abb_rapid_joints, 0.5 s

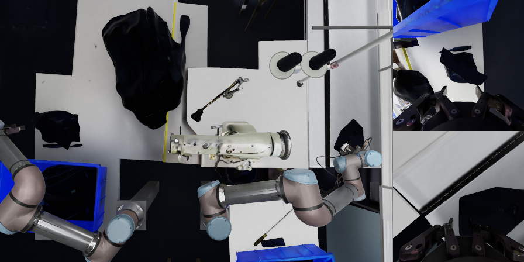R joints 15 -32 65 -133 -92 54, 329 -1005 30, 1 -17 -98, 77 -62 12, 44. L joints 142 -27 46 -95 -119 60, 484 854 82, 26 -47 -84, 13 88 -45, 79. Camera 406 -92 1485, 4 -2 -100, 0 -100 2
T_ROB_R: MoveAbsJ [14.8,-31.5,64.7,-132.6,-91.8,54.1], vmax, fine, tool0;
T_ROB_R: g_MoveTo 44.2;
T_ROB_L: MoveAbsJ [142.1,-26.8,45.9,-94.8,-119.1,60.3], vmax, fine, tool0;
T_ROB_L: g_MoveTo 79.4;

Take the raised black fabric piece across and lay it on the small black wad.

T_ROB_R: MoveAbsJ [14.7,-31.8,65.1,-132.8,-91.7,54.1], vmax, fine, tool0;
T_ROB_R: g_MoveTo 0.4;
T_ROB_L: g_MoveTo 80.1;
